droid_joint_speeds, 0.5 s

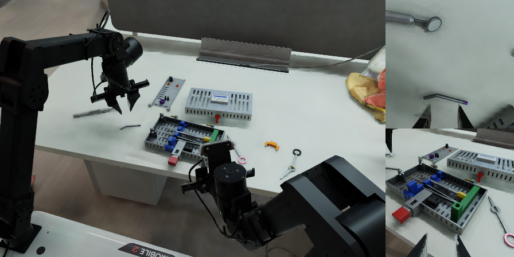R joints 46 82 14 52 15 3, 274 -74 83, 81 50 -30, 52 -85 1, 25. L joints -13 120 103 -67 -4 -53, 421 232 58, 8 3 -100, 68 -74 3, 25. Camera -213 -181 690, 68 21 -70, 30 -95 0

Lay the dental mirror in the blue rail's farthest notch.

[0.00, 0.00, 0.00, 0.00, 0.00, 0.00, 0.71, 0.38, 0.08, 0.14, -0.14, 0.07, -1.24, 0.70]
